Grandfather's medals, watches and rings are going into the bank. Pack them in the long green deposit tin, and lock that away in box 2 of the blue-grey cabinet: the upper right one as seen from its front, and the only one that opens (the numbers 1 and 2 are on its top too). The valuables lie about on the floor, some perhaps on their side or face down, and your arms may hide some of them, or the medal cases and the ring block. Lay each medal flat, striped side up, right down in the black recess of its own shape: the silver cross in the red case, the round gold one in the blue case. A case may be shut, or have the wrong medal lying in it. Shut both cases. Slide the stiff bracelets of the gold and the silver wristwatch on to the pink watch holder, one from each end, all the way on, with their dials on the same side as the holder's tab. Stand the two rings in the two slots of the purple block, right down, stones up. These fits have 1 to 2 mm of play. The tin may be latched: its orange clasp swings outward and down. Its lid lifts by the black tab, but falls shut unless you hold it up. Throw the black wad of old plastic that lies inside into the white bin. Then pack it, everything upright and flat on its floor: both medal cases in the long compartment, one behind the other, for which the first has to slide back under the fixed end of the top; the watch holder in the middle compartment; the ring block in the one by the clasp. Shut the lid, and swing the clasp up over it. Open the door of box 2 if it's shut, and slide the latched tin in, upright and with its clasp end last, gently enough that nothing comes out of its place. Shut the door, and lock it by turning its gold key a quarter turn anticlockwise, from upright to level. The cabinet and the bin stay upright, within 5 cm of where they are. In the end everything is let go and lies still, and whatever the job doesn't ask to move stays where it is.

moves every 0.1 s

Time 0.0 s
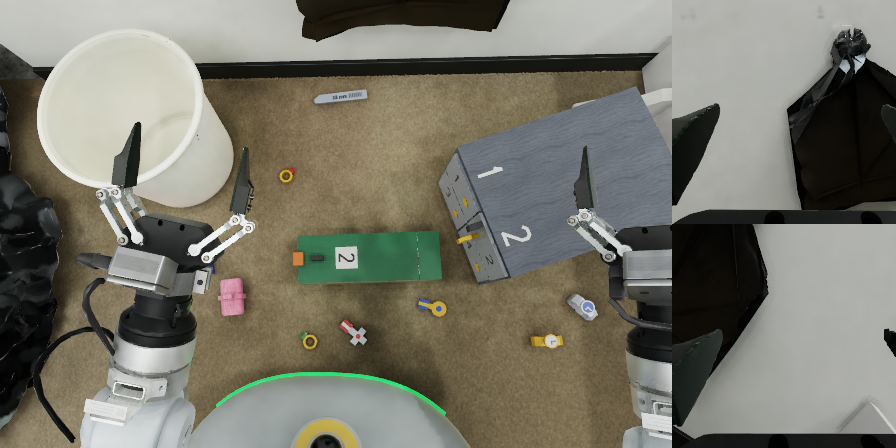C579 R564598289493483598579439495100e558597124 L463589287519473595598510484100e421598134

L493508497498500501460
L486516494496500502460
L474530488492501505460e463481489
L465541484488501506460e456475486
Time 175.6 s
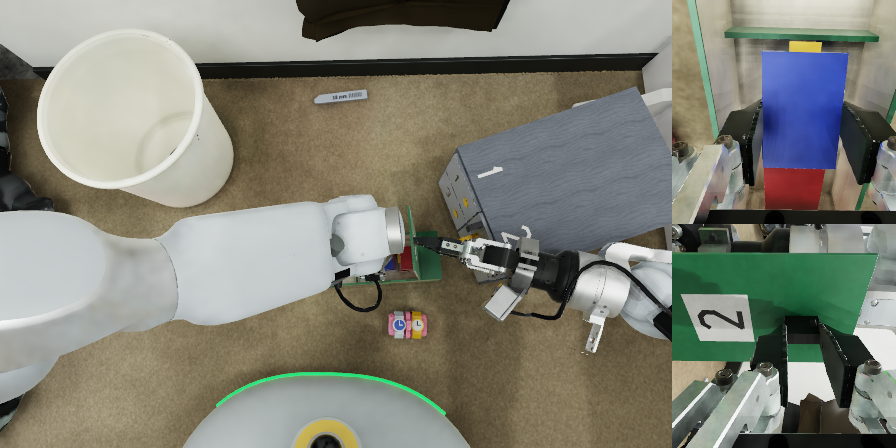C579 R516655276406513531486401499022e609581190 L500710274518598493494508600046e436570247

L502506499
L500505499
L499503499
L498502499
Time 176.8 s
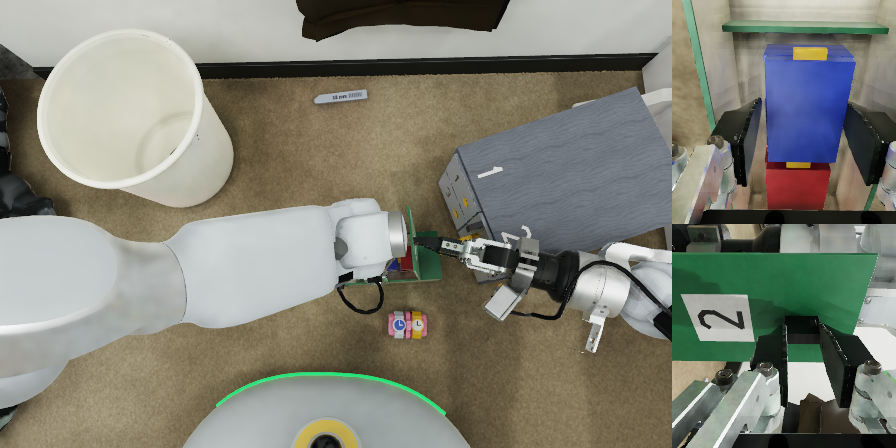C579 R516655276406513531486401499022e609581190 L501711274519598494495507600052e437571247

L498500500
hold
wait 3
L500492500
L500483500
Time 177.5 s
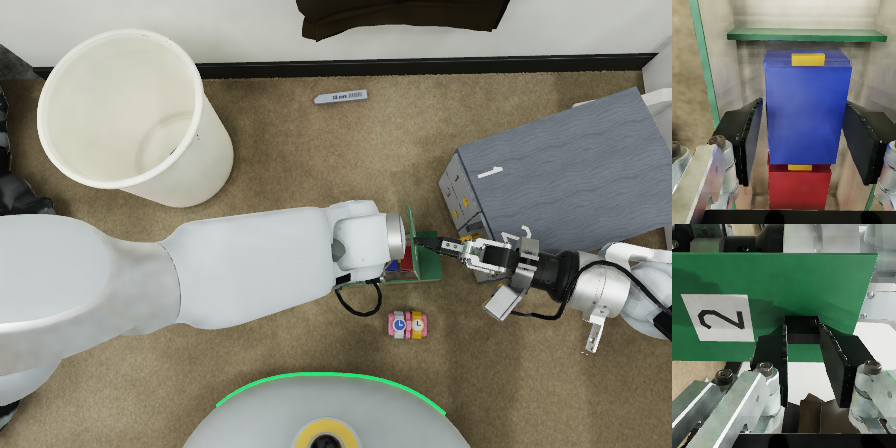C579 R516655276406513531486401499022e609581190 L500710273518598494496507600051e435570247

L502468501499500497500
L504456502500501494500
L510457485500503488500
L519463463500505483500
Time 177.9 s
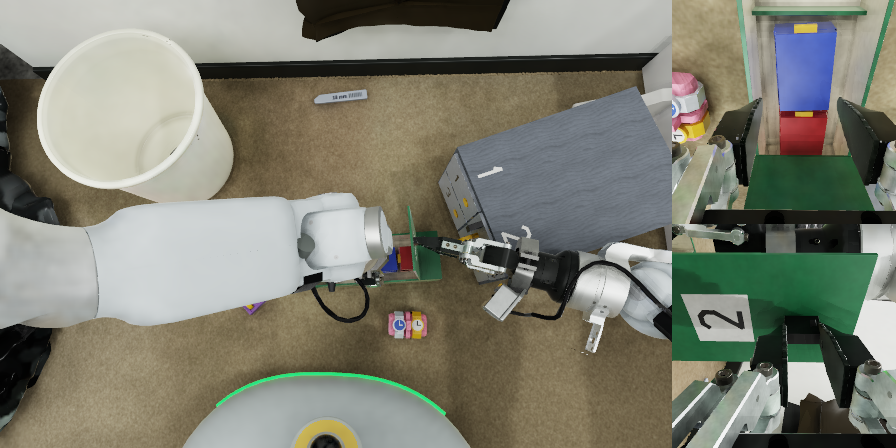C579 R516655276406513531486401499022e609581190 L501696270529595493499508600051e424563249

L523475448499505487500e471491495
L525482447499504491500e488497497
L523489454500504494500
L515496463501503497500
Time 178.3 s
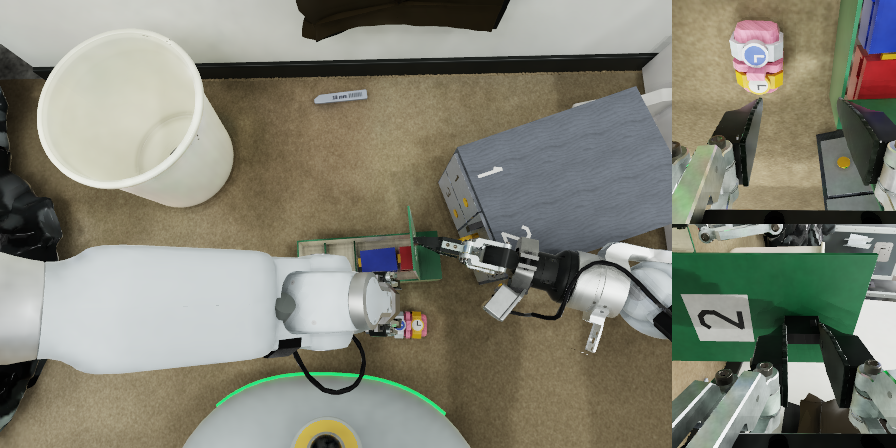C579 R516655276406513531486401499022e609581190 L509690253540591492504507600051e416562248

L511501472
L510503480e509503502
L506502491e509499504
L503500497
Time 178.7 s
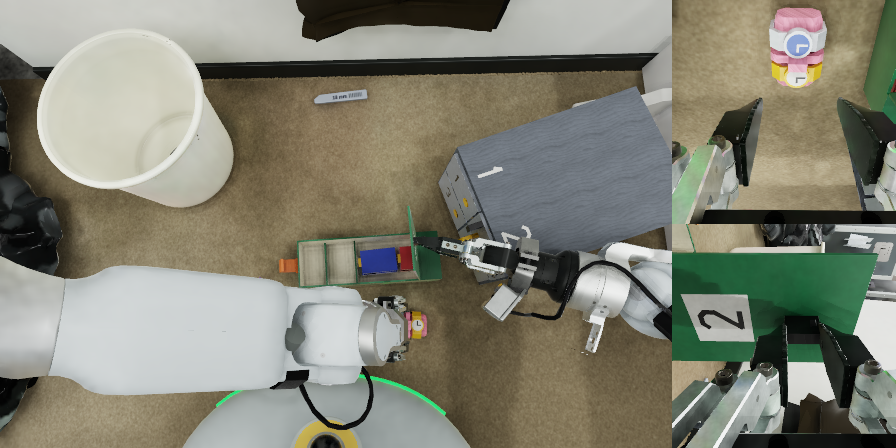C579 R516655276406513531486401499022e609581190 L511691244540591491506507600051e418564247

L501499502
L501499502
L501499502
L501499502
hold
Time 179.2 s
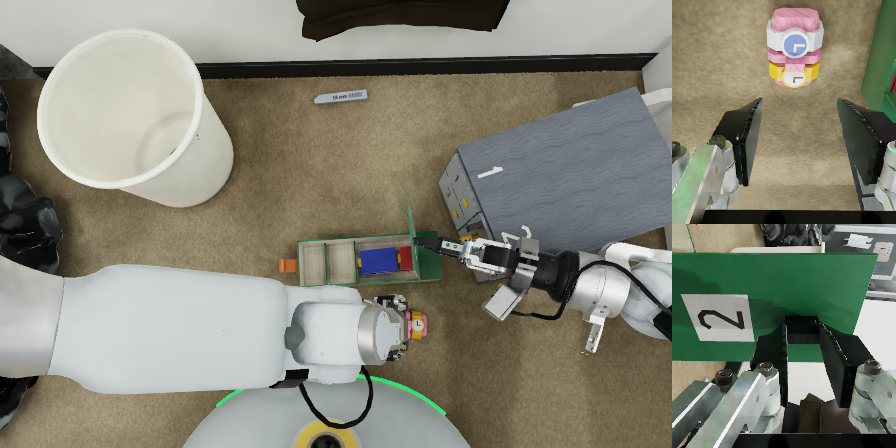C579 R516655276406513531486401499022e609581190 L511691244540591491506507600051e418563248

hold
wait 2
L501510500501500500481
L502519499501500500481
L502529496500499501487
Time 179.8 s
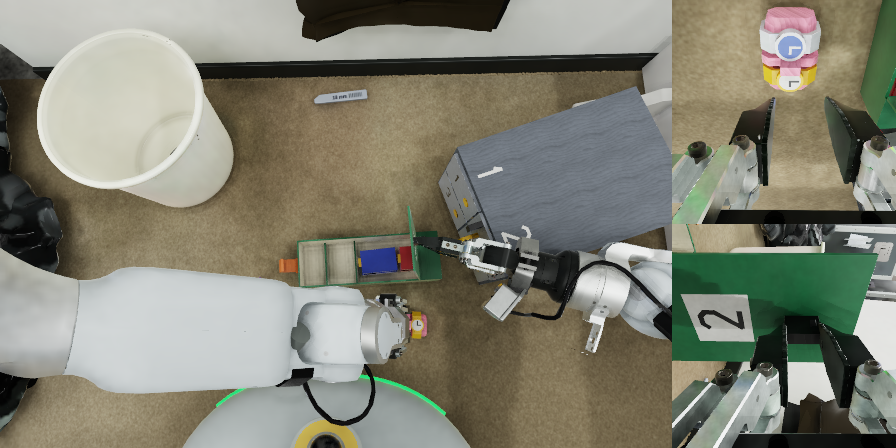C579 R516655276406513531486401499022e609581190 L513696245541591492505506600034e421566247

L503534495
L502529496
L500522497
L499511499
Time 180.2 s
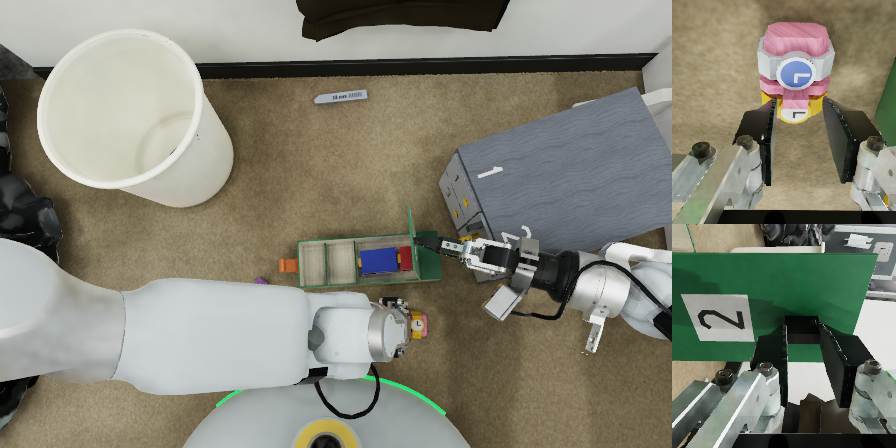C579 R516655276406513531486401499022e609581190 L514705245540591493505506600032e425571245

L500504498
L500501497
L500501497
L500501497
L500501497
L500501498
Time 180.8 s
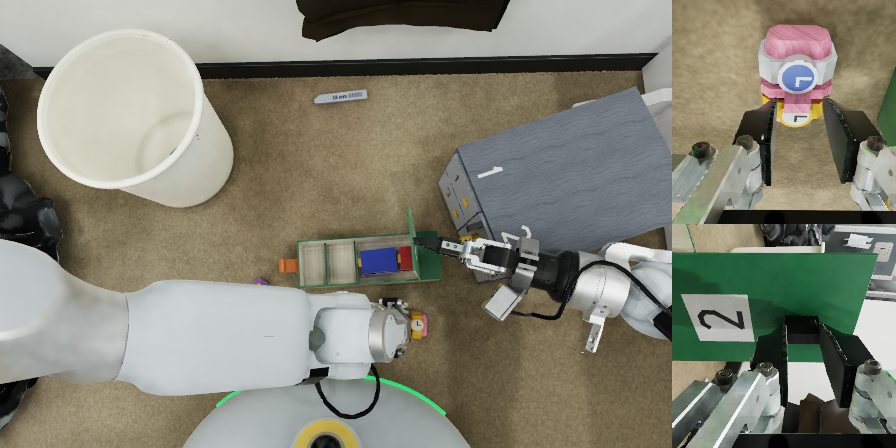C579 R516655276406513531486401499022e609581190 L514706244540591493505506600032e426572244

hold
L500500499500500500475
L500500500500500500475
L500500500500500500484
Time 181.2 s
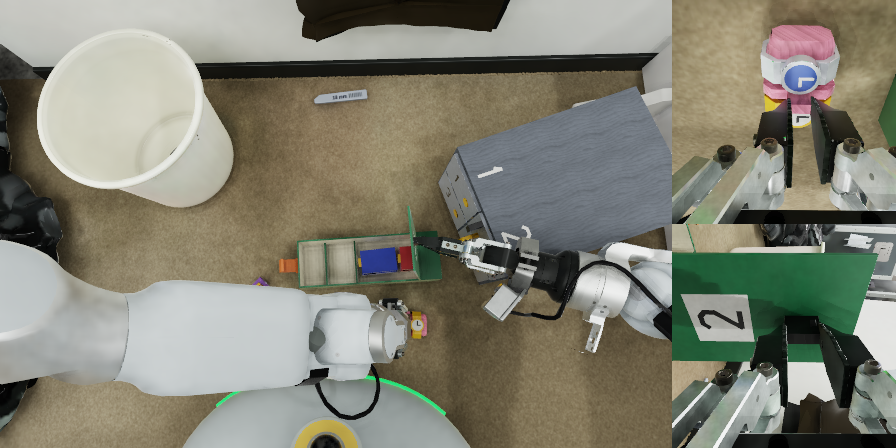C579 R516655276406513531486401499022e609581190 L514706244540591492505506600016e425572244

L500500500500500500492
L500500500500500500492
L500500500500500500492
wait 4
L500490500
L500481500
L498474506500492499490
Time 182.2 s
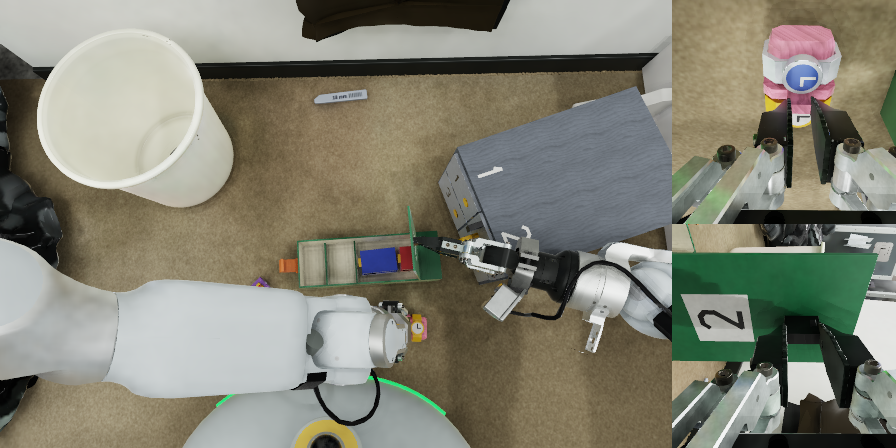C579 R516655276406513531486401499022e609581190 L513701243540591493503506600016e423571244

L494472511500484499490
L486474514500475499490
L482477516499468499490
L477481517499465499490e471507479
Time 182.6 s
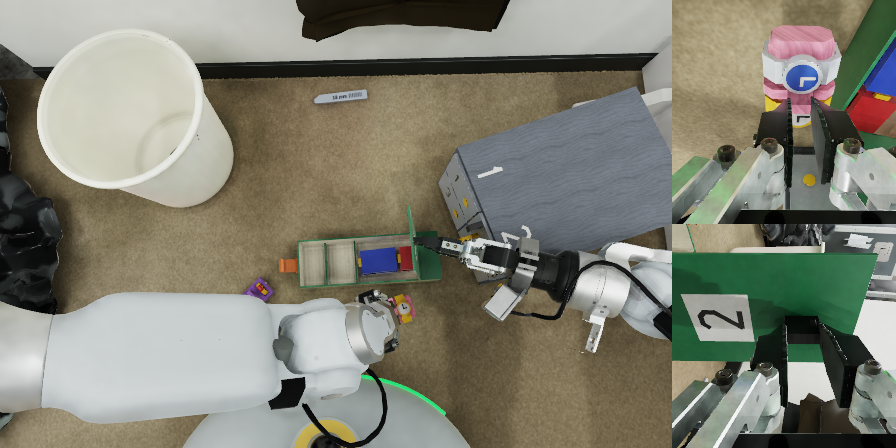C579 R516655276406513531486401499022e609581190 L505692250539592509464506593016e410572238

L477483520500465499490e477505482
L476487523500466499490
L475490524500466499490
L474494524500465499490
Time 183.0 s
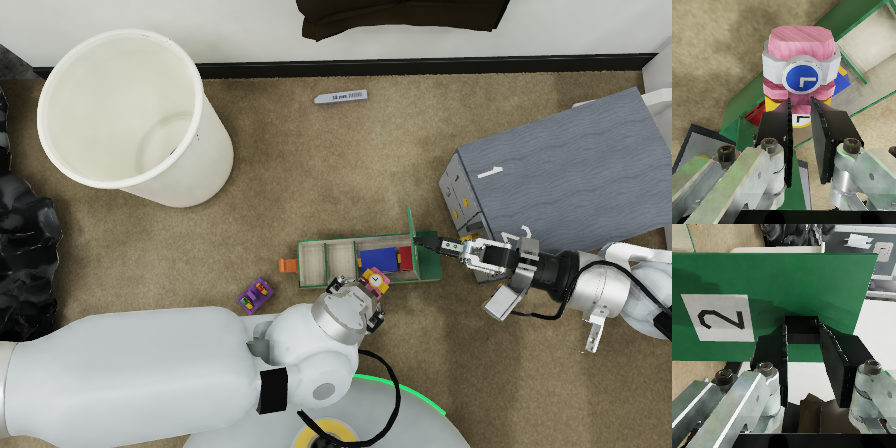C579 R516655276406513531486401499022e609581190 L495688257531591526427506568016e403575232

L475497524500465499490
L476501522500466499490
L476504521500466499490
L482507515500472500490
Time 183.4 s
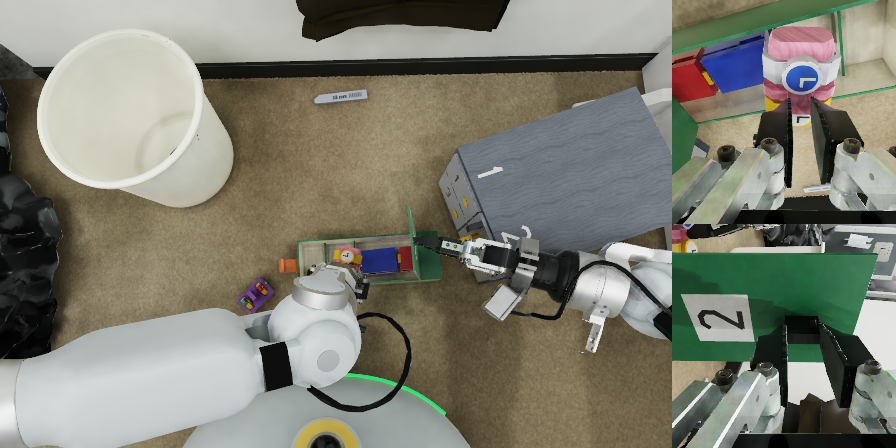C579 R516655276406513531486401499022e609581190 L485688265514591539402506520016e403582225

L488508511500477500490
L493507507500483500490
L495506504500488500490
L498504502499494500490
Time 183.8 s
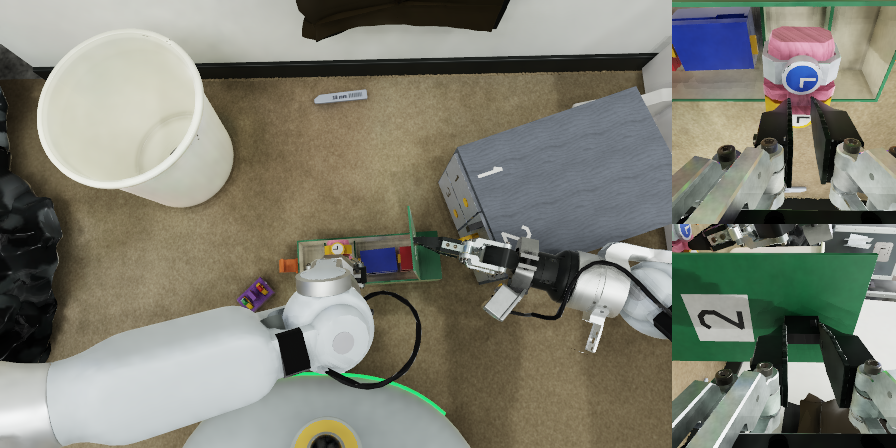C579 R516655276406513531486401499022e609581190 L482691267505591541400506498016e406586222

hold
Le500502496
Le499502496
hold
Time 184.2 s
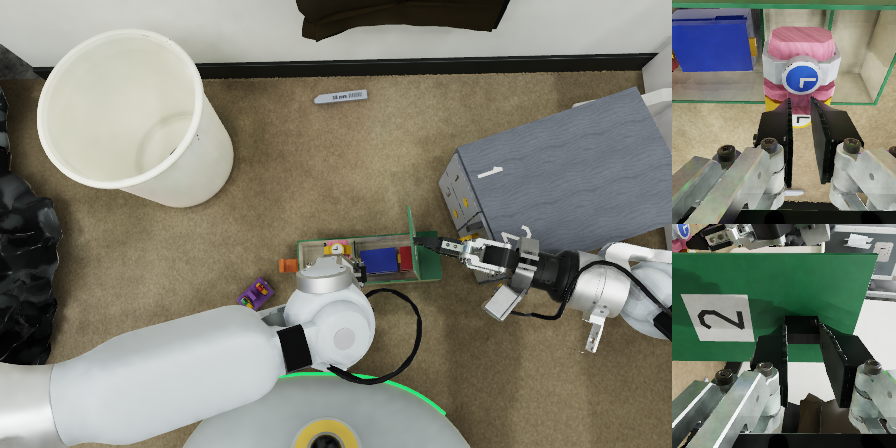C579 R516655276406513531486401499022e609581190 L482691267505591541400506497016e407587221

hold
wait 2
L499500501498499500490
L499509500
L500517501
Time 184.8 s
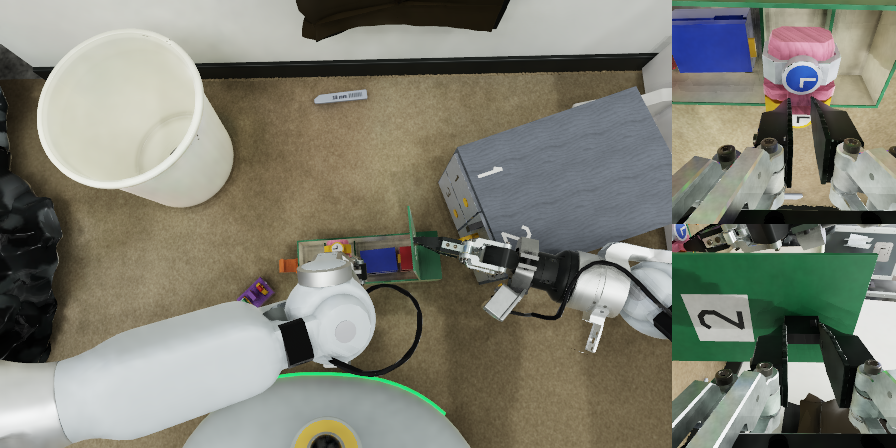C579 R516655276406513531486401499022e609581190 L483693268504592540400506496016e408588221

L499522499
L498523497
L498521498
L498518498
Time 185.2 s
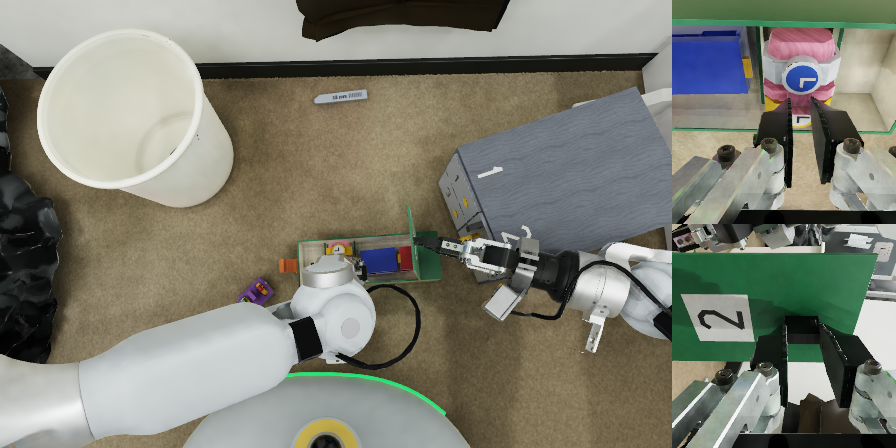C579 R516655276406513531486401499022e609581190 L482701268504592539400506496016e411590221

L499514498
L499511498
L500506498
L499503498
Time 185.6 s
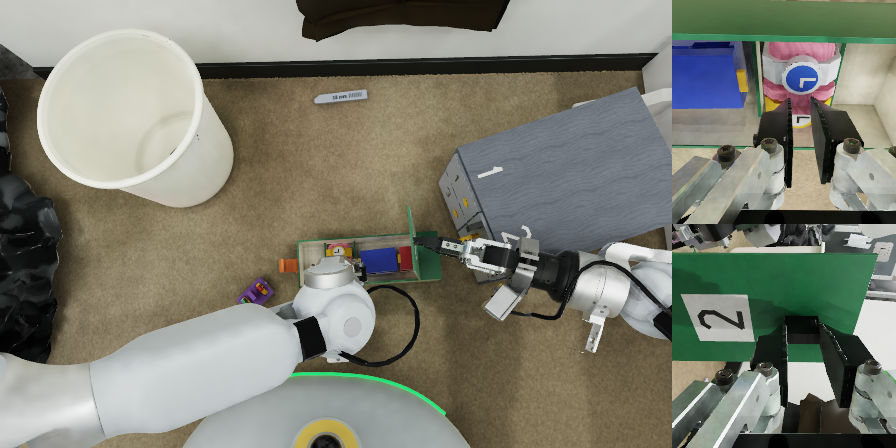C579 R516655276406513531486401499022e609581190 L482704268504592539400506496016e412591220

L500501498
L500501498
L500501498
L500501498
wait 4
L500500500500500500514
L500500500500500500513
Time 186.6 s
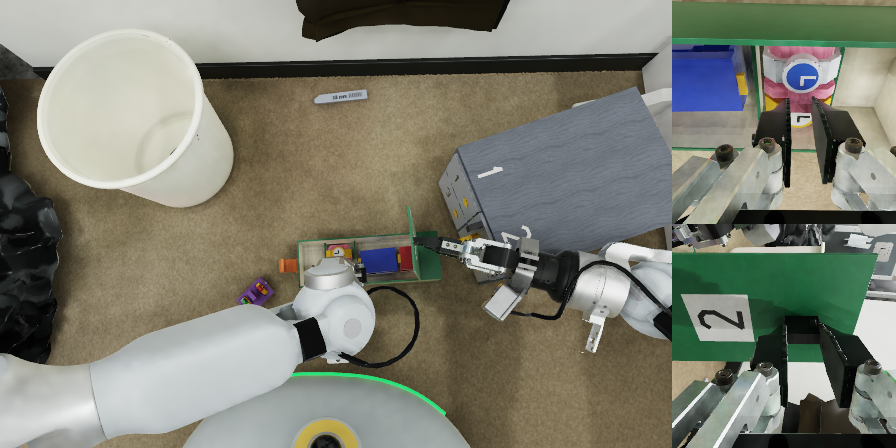C579 R516655276406513531486401499022e609581190 L482704268504592539400506496021e412591220

L500500500500500500510
hold
hold
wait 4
L500491499
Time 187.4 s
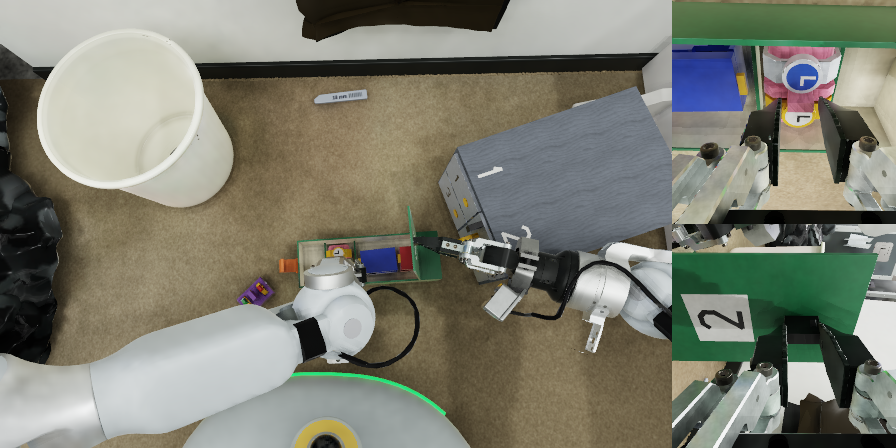C579 R516655276406513531486401499022e609581190 L482704267504592539400506496027e412591220

L500481498
L499473498500502501500
L497469500501505501500
L483475495501516502500
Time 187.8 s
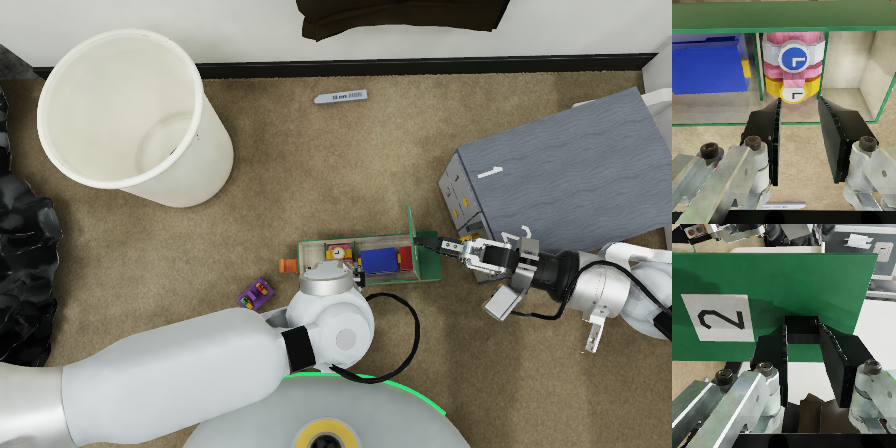C579 R516655276406513531486401499022e609581190 L481695265506592539400505504027e406586221

L467484489500526505500
L448492482497530506500
L443493479494531505500
L436494481490528506500
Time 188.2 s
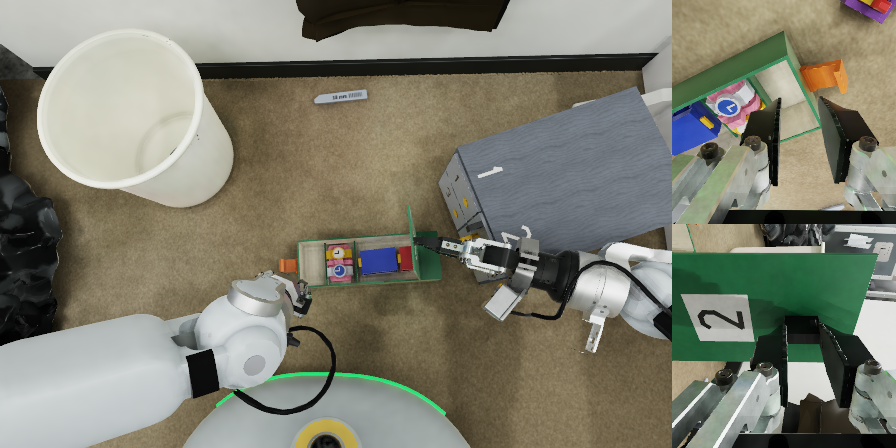C579 R516655276406513531486401499022e609581190 L460692259514595528411500545027e388572221

L439495482486526505500
L452496490487520505500
L460499495488515506500
L477501498491511504500
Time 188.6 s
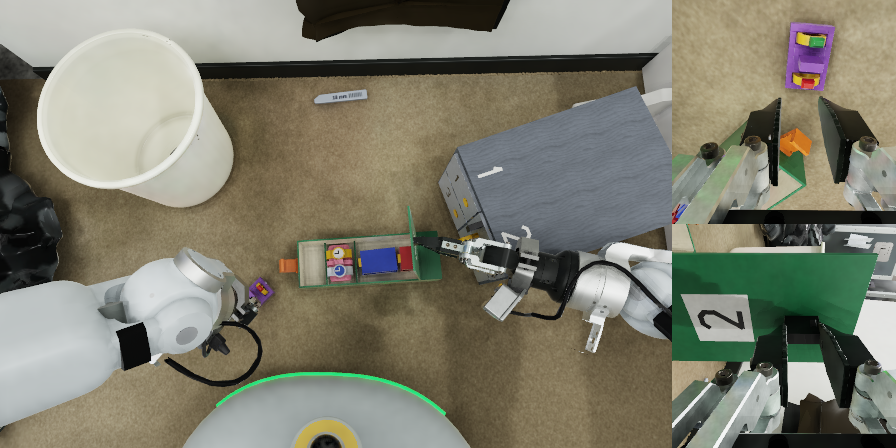C579 R516655276406513531486401499022e609581190 L442691255512599505427506568027e381560224

L484503503494507503500e509481525
L494502503497503502500e509486521
L494499506
L497499503
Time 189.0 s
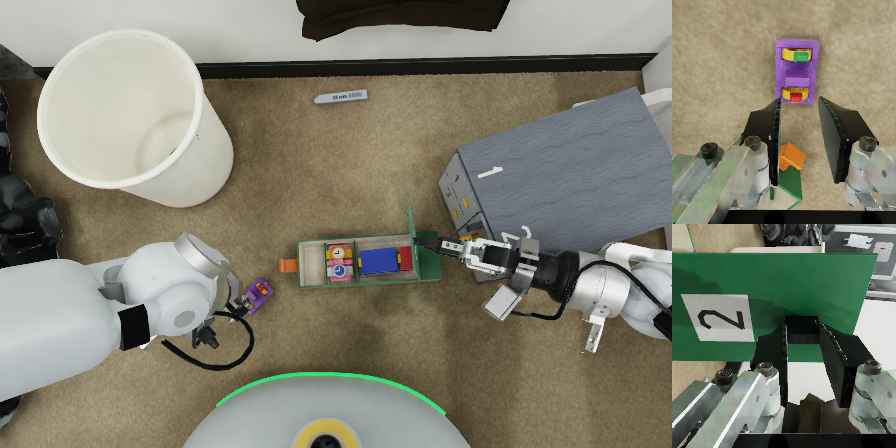C579 R516655276406513531486401499022e609581190 L440692255510599500430507571027e383556229

L499499502
L499499502
L499499502
L499499502
hold
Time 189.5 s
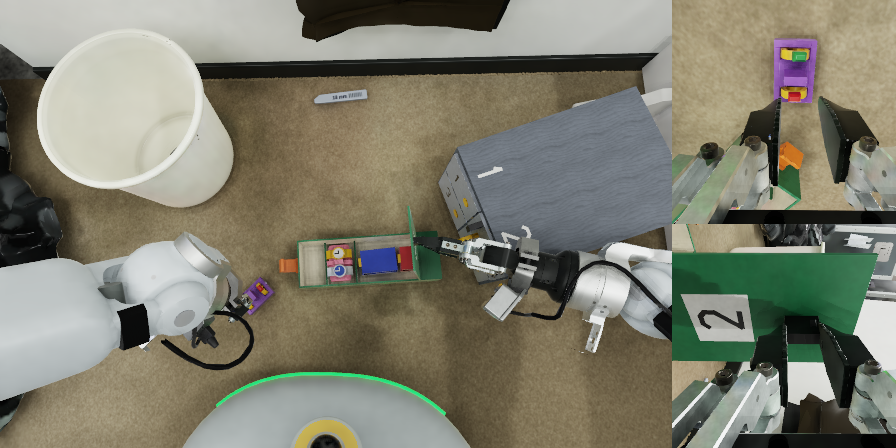C579 R516655276406513531486401499022e609581190 L440691256510600500430507571027e383556229

hold
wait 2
L500510500500500500509
L501520500500501500509
L501530498499501500506e518508515
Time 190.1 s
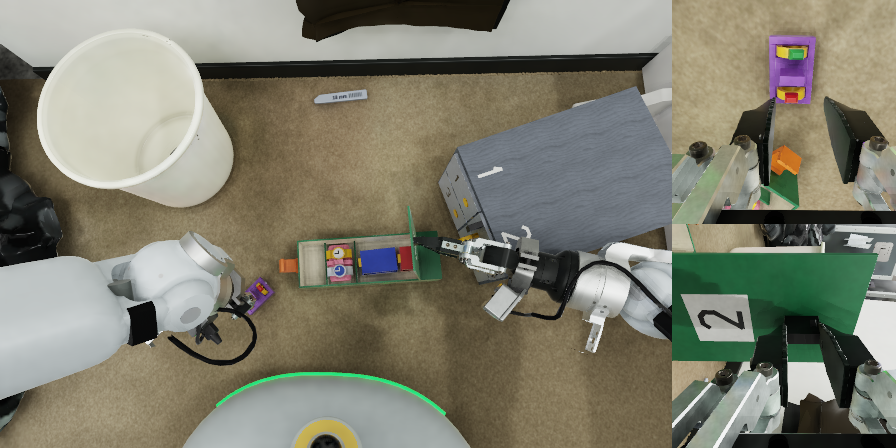C579 R516655276406513531486401499022e609581190 L440696256510599500430507571035e385558230

L500535496e522508517
L496527500
L496519500
L499511498
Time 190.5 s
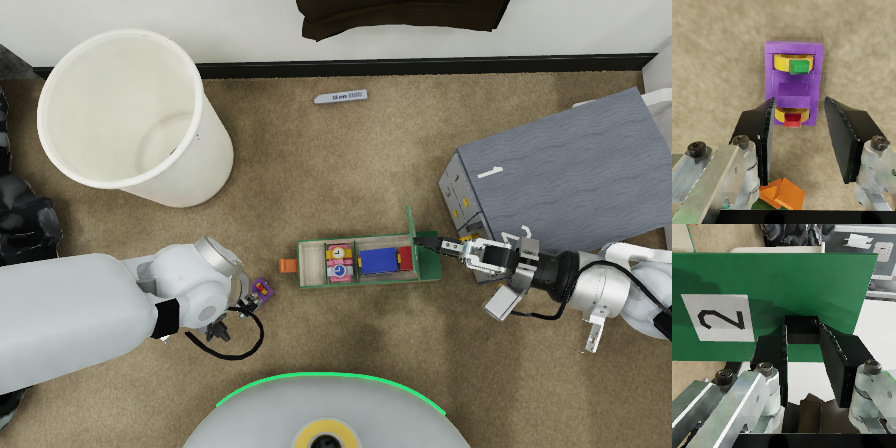C579 R516655276406513531486401499022e609581190 L440705256510600500430507571035e392560234

L501505496e505499505
L501501498e503497505
hold
hold
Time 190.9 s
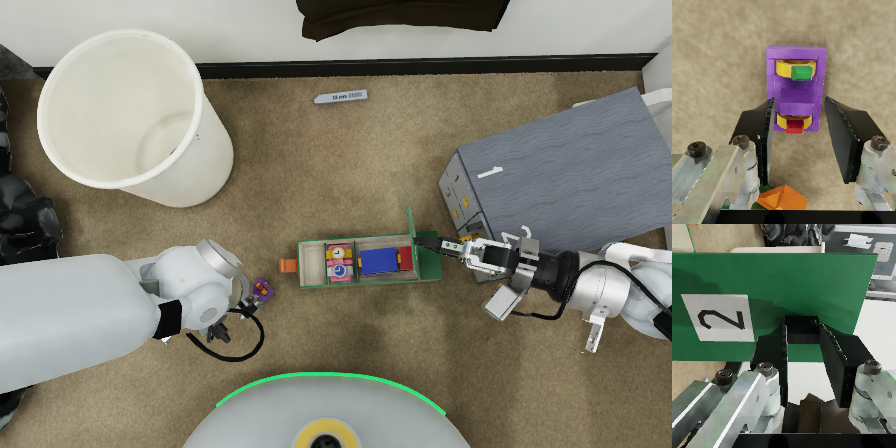C579 R516655276406513531486401499022e609581190 L439706256510600500430507571035e393560235

hold
hold
L501500499500501499474
L501500499500501500474
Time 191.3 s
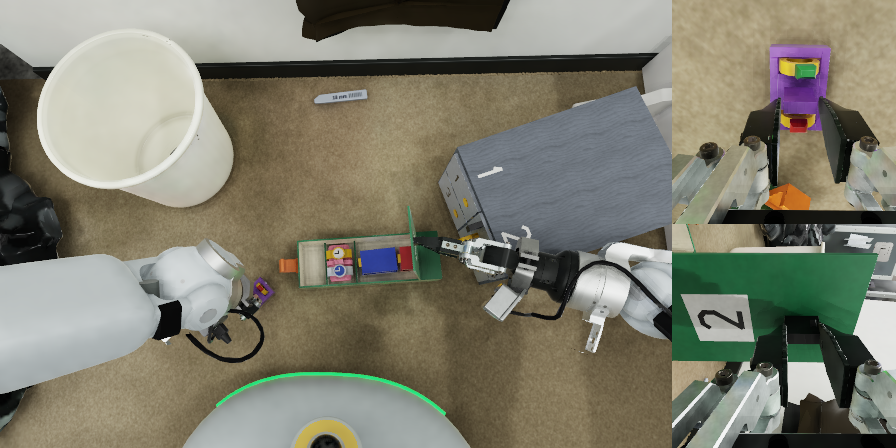C579 R516655276406513531486401499022e609581190 L440706256510599500431507572024e393560235

L499500500500500500482
L500500500500500500490
L500500500500500500490
L499500501500500500490
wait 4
L500491500
L500481500
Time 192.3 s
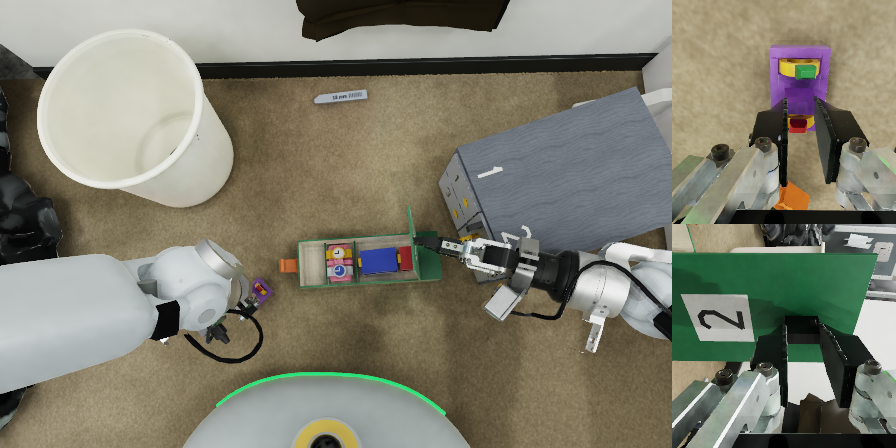C579 R516655276406513531486401499022e609581190 L439704256510600499431507572020e392559235

L507473502500491500490
L514469505501483500490e494484504
L531470513501475499490e504491509
L540472520501470499490
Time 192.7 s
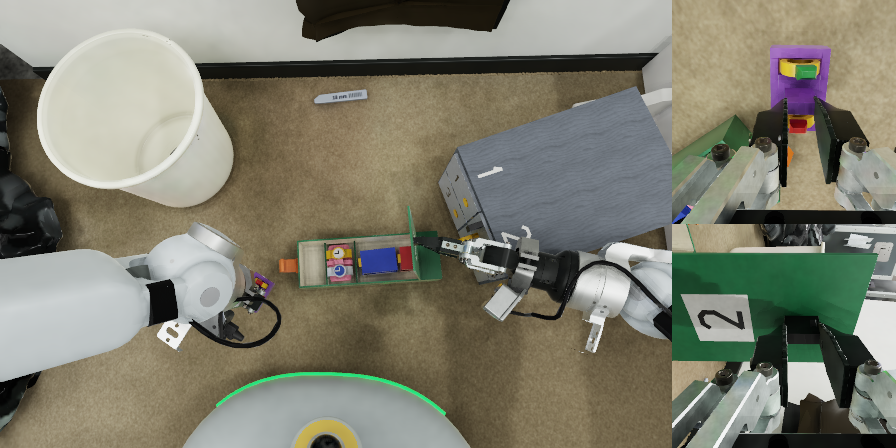C579 R516655276406513531486401499022e609581190 L443694256508600502415506552020e390555236

L551479527501469498490
L554487528500469499490
L543497524500474500490
L533504520501479499490
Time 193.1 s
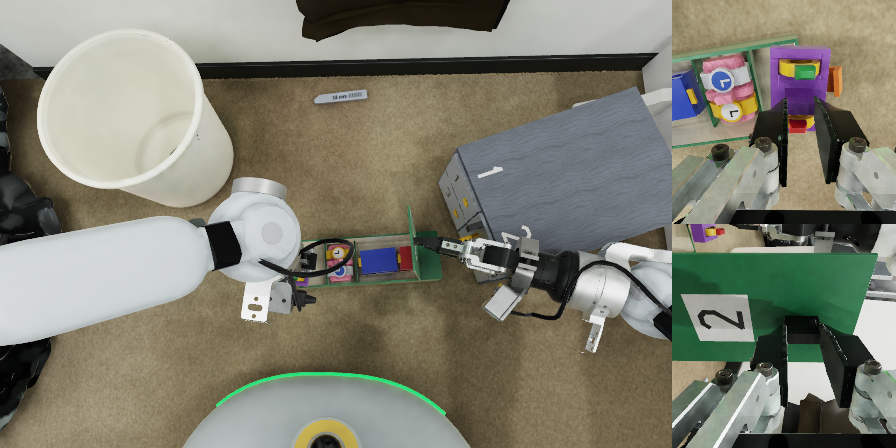C579 R516655276406513531486401499022e609581190 L464688264508600506401507512020e400561240

L516510511500484500490
L509511505499489500490
L503507501499495500490
L501503499
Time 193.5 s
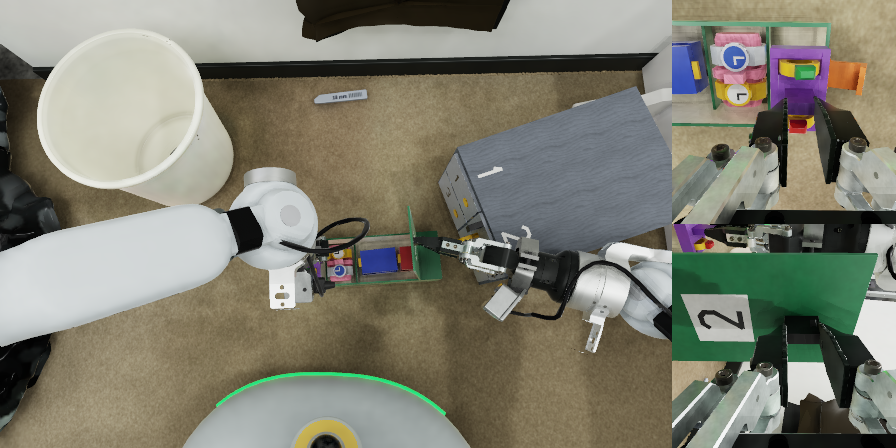C579 R516655276406513531486401499022e609581190 L469691267506600507400507495020e405565241

L501501498
L502501498
L502501498
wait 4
L500501500501500501490
